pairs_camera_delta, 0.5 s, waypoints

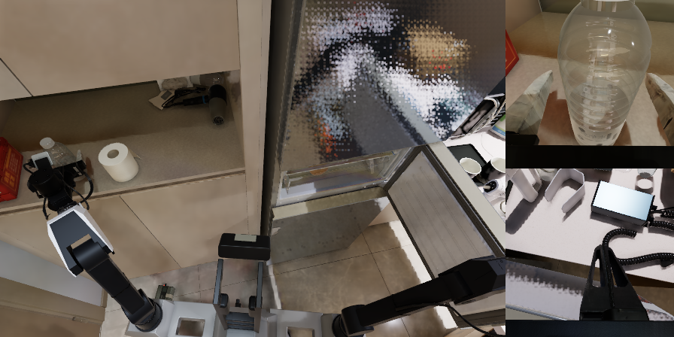R 807 243 721, 67 14 73, 40 76 -52, 0. L -614 -32 863, -41 -68 61, 91 -34 23, 97. Camera 1048, -1 -57 -82

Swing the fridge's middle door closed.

R: position x=+0 y=+1 z=+1 rotation rx=+0.0 ry=-0.1 rz=+0.1 | L: position x=+0 y=-2 z=-1 rotation rx=+0.1 ry=-0.1 rz=+0.1 grip=-75
